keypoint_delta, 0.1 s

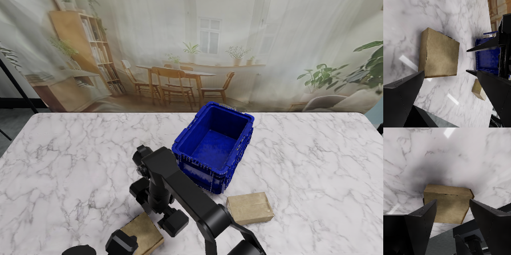R -105 638 234, -19 96 -19, 73 0 -68, 52. L -166 611 139, 25 69 68, 48 -70 53, 83. Camera 707, 0 73 69, 100 0 0

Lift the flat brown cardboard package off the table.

R499505502503500493497499499 L498501497501495503504498505
